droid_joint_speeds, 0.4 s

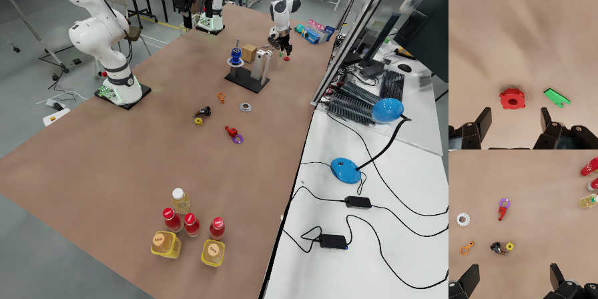R joints -2 -9 -3 -93 0 90 2, 517 -570 532, 7 -2 -100, -11 -99 1, 90. L joints -2 42 -22 -99 61 130 63, 673 381 60, 28 41 -87, -82 57 0, 66. Camera 834 -1081 767, -20 53 -83, 89 44 6

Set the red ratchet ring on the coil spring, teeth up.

[0.00, 0.00, 0.00, 0.00, 0.00, 0.00, 0.00, 0.01, 0.00, 0.01, 0.00, 0.00, 0.01, 0.00, -0.01, 0.28]
